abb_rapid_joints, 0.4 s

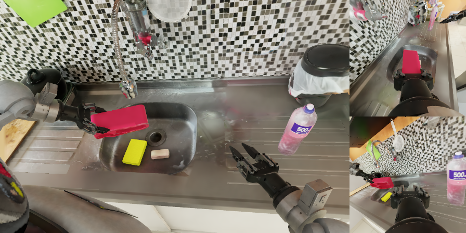R joints -97 55 53 130 47 -36 -37, 388 -172 155, 66 71 -23, 64 -70 -30, 41. L joints 145 -21 -103 -128 -50 37 40, 365 284 123, 47 -48 -74, -78 -62 -9, 77. Camera 60 -189 704, 53 34 -78, 39 -91 -13
T_ROB_R: MoveAbsJ [-96.7,54.8,53.0,129.7,47.4,-36.0,-37.1], vmax, fine, tool0;
T_ROB_R: g_MoveTo 40.9;
T_ROB_L: MoveAbsJ [145.5,-21.3,-103.4,-128.0,-49.5,37.2,40.4], vmax, fine, tool0;
T_ROB_L: g_MoveTo 76.9;

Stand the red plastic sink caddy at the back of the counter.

T_ROB_R: MoveAbsJ [-84.0,55.1,30.6,132.2,51.0,-40.7,-20.8], vmax, fine, tool0;
T_ROB_R: g_MoveTo 38.3;
T_ROB_L: MoveAbsJ [147.7,-14.8,-96.9,-120.9,-74.3,37.8,29.0], vmax, fine, tool0;
T_ROB_L: g_MoveTo 36.3;
